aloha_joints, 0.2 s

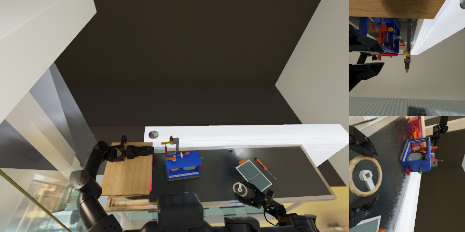R joints -23 -85 93 -77 -84 -66 44, 329 -420 51, 66 70 -26, 72 -69 -1, 88. L joints -73 42 -70 -44 119 80 -44, 520 130 210, 10 -99 -5, 3 -5 100, 22. Camera -85 24 1179, 68 -4 -73, -3 -100 2
[-1.277, 0.736, -1.229, -0.768, 2.077, 1.395, -0.765, 0.22, -0.405, -1.488, 1.630, -1.342, -1.468, -1.153, 0.771, 0.86]

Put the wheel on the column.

[-1.277, 0.736, -1.229, -0.768, 2.076, 1.395, -0.765, 0.22, -0.460, -1.568, 1.593, -1.479, -1.357, -1.066, 0.683, 0.46]
